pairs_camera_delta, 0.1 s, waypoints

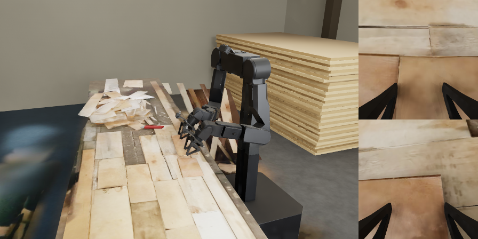R 8 94 1958, -62 78 14, -12 -27 95, 77. L 42 168 1765, -63 74 23, -15 -41 90, 63. Camera 798, 0 -94 -34

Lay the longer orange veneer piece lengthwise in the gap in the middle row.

R: position x=-3 y=-10 z=-11 rotation rx=-2.2 ry=-1.4 rz=+1.0 grip=-1 | L: position x=-8 y=-16 z=-4 rotation rx=+0.3 ry=-0.8 rz=+3.1 grip=+1
